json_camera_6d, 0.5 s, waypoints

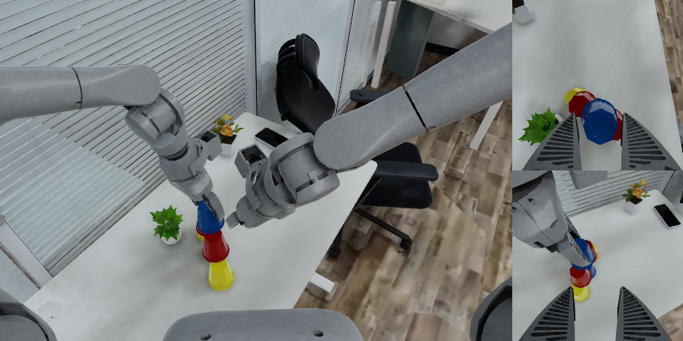R -21 100 784, -25 31 92, 85 -38 36, 71. L -119 94 887, 16 57 81, 78 43 -46, 71. Camera 899, -2 -71 -71
{"right": {"position": [-0.021, 0.100, 0.784], "rotation": [-0.458, -0.873, 0.169, 0.853, -0.378, 0.360], "gripper": 0.071}, "left": {"position": [-0.119, 0.094, 0.887], "rotation": [0.607, -0.702, 0.374, 0.779, 0.429, -0.458], "gripper": 0.071}}

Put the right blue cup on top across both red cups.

{"right": {"position": [-0.022, 0.099, 0.784], "rotation": [-0.448, -0.877, 0.176, 0.860, -0.368, 0.354], "gripper": 0.072}, "left": {"position": [-0.149, 0.059, 0.805], "rotation": [0.604, -0.706, 0.370, 0.781, 0.431, -0.452], "gripper": 0.072}}
